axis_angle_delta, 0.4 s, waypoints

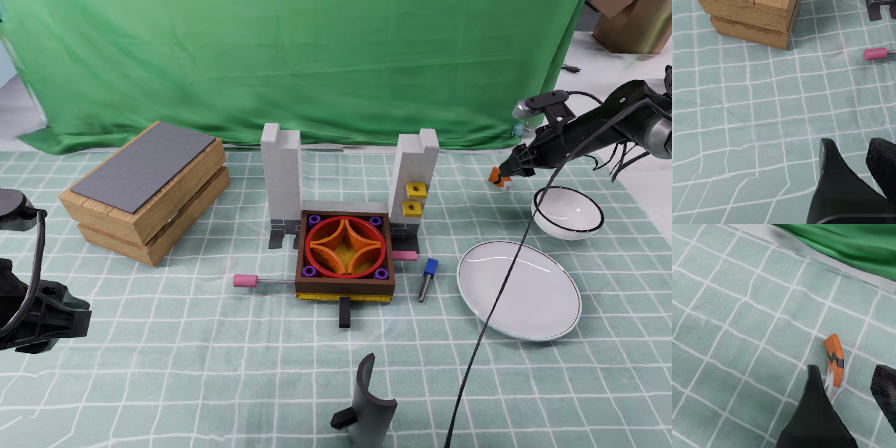R 591 -306 69, 50 28 -82, 47 -88 -1, 41. L 207 278 184, 52 -6 -85, -12 -99 -1, 27. Camera 12 29 517, 69 -2 -73, 1 -100 3

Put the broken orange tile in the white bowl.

right position: 0.4 -0.3 -0.3; rotation: -0.11 -0.89 -0.44 1.0; gripper: 4.0
left position: 0.0 0.0 0.0; rotation: -0.08 1.00 0.03 0.6; gripper: 2.6
